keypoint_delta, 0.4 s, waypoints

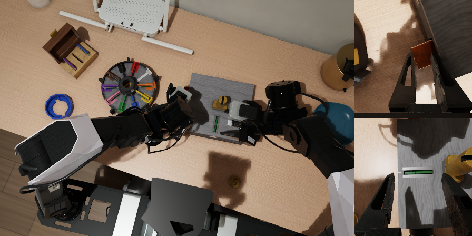R 131 812 171, -71 68 16, 23 1 97, 53. L -5 866 201, 28 87 41, 83 0 -56, 20. Camera 929, 0 98 22, 100 0 0

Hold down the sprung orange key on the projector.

R493513506504505493503504503 L500500500504500497496500503
